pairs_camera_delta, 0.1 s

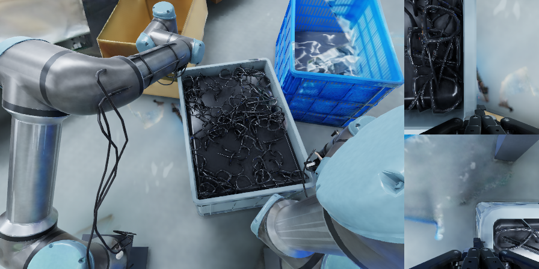R 404 129 786, 4 45 89, -99 14 -3, 0. L -121 -280 1016, 3 46 89, -99 14 -4, 0. Camera 1126, -3 -45 -89

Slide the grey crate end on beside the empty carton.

R: position x=-5 y=+4 z=-1 rotation rx=-0.4 ry=-0.2 rz=+0.9 | L: position x=+9 y=-3 z=+2 rotation rx=+0.0 ry=+0.7 rz=+0.6
